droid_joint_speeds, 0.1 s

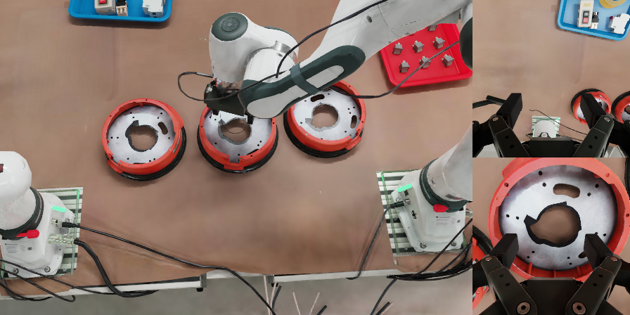R joints 36 19 30 -123 -13 137 94, 228 -13 102, -2 -1 -100, -34 -94 2, 83. L joints 5 3 -6 -88 -1 85 -5, 546 513 446, -8 0 -100, 6 -100 -1, 83. Camera -249 8 1085, 34 -2 -94, -7 -100 0

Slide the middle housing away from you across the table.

[-0.01, 0.01, 0.01, 0.02, -0.06, -0.03, 0.07, 0.00, 0.00, 0.00, 0.00, 0.00, 0.00, 0.00, 0.00, 0.00]
